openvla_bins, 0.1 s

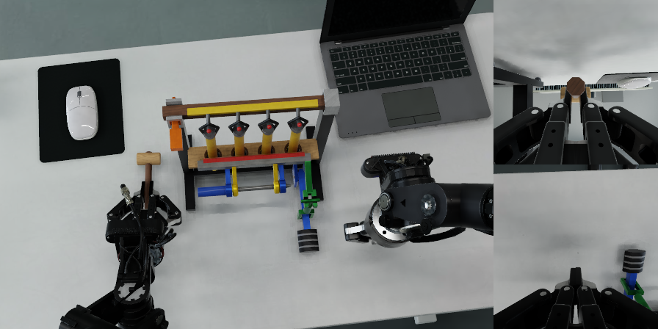R 217 122 1119, 0 28 96, -100 8 -2, 2. L -183 46 1228, -4 -65 75, -100 2 -4, 12. Camera 1212, 0 -33 -94

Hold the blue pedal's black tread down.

131 128 128 128 128 129 8 128 129 131 128 128 128 0
